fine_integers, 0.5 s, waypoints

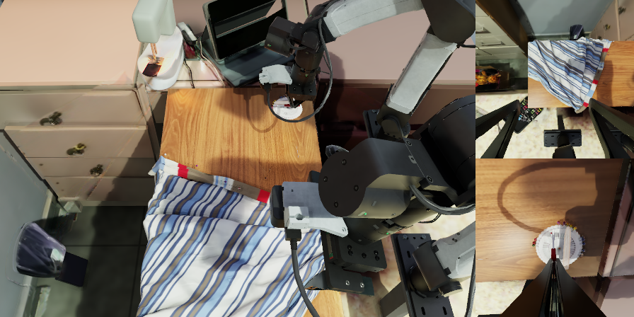R 224 -279 33, 10 -2 -100, -3 -100 2, 6. L 274 212 307, 47 -1 -88, 1 -100 1, 98. Camera 368 405 797, 0 -56 -83, -100 0 0
22399,-27876,3318,31200,-482,1499,580,27434,21220,30733,30364,238,7632,9820

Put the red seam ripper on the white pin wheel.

22318,-27516,2199,31340,25,1981,0,27435,21220,30736,30360,225,7655,9820
